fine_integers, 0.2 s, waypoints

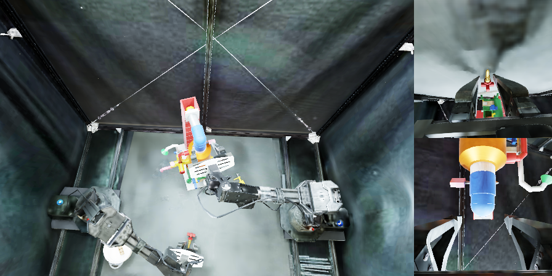R 164 0 401, 83 29 -48, -33 94 0, 61. L -129 38 17, 49 -10 -87, 17 98 -1, 30. Camera -207 7 1226, 44 -2 -90, 4 -100 4
16352,-31,40140,-3451,20439,2091,6078,-12925,3812,1673,2249,26152,-785,2953

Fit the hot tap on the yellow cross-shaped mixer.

16355,-29,40135,-3453,20444,2085,6200,-11987,3976,1315,2072,26166,-619,2926
